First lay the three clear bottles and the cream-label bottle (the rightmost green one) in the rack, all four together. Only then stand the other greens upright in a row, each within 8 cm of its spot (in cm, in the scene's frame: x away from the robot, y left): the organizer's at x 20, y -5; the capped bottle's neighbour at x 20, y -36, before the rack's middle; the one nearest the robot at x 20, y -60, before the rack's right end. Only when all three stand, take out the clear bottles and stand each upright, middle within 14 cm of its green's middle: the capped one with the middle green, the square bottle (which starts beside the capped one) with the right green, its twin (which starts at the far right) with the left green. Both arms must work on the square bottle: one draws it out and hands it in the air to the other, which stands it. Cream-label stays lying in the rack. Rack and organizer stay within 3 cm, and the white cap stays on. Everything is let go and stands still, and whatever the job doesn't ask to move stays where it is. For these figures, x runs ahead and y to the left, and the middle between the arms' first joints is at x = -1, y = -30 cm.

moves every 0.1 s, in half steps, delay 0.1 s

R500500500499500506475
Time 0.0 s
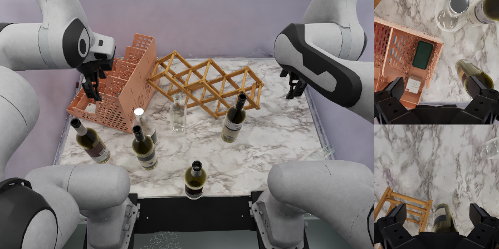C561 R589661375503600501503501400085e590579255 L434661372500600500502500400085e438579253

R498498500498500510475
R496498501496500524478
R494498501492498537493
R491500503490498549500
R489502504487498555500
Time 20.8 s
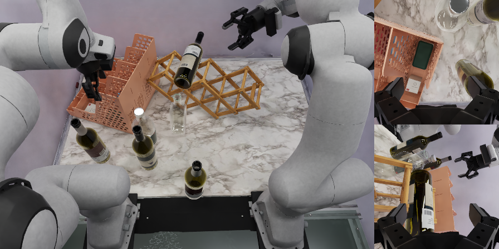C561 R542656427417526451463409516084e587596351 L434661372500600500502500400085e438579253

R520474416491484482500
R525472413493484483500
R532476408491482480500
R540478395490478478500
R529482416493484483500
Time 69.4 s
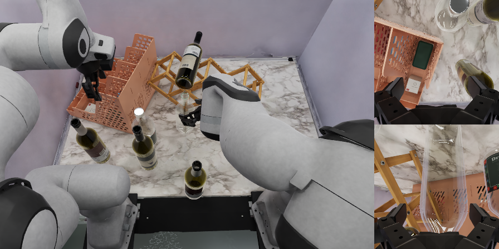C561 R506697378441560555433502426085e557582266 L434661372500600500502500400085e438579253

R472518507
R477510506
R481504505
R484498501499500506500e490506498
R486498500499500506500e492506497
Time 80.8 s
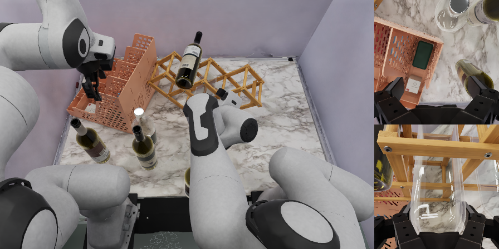C561 R519700385465564569577561481060e539608246 L434661372500600500502500400085e438579253

R500490535e474520512
R498492526
R499492520
R496500511
R495506507
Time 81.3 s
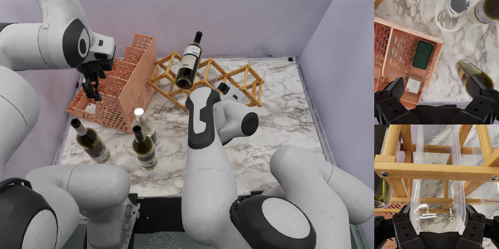C561 R520700391465562570576563482060e533611249 L434661372500600500502500400085e438579253

R493510503
R494508501e489526492
R494502501e494522489
R496498501
R496496501
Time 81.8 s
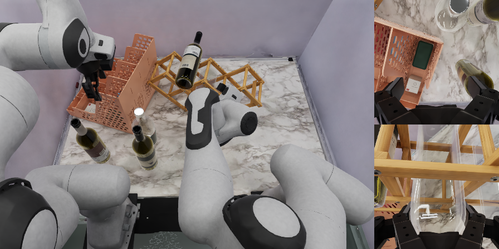C561 R520702391465563569577561483060e532614249 L434661372500600500502500400085e438579253

R498494500499504504490
R498494500497504506490
R498494500497506506490
R496494499497504506490
R496496497
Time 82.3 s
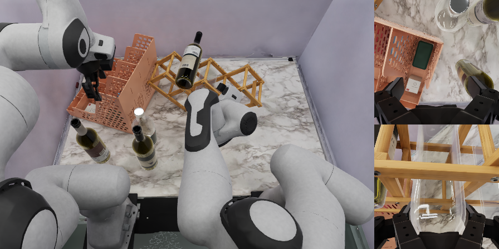C561 R520702392465563569577562482060e531615249 L434661372500600500502500400085e438579253

R496496497
R498496498
R498498498
R499498496
R499498496500500498525
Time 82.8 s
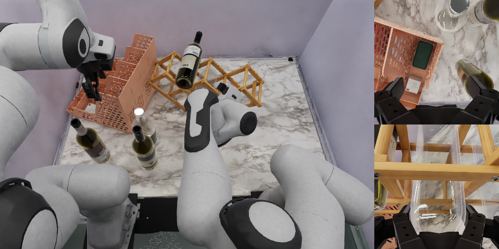C561 R520702392465563569575563481060e531615249 L434661372500600500502500400085e438579253

R499498496500500498525
R498496498500500500525
R500498498500500500518
R501504496500500500505
R503508494
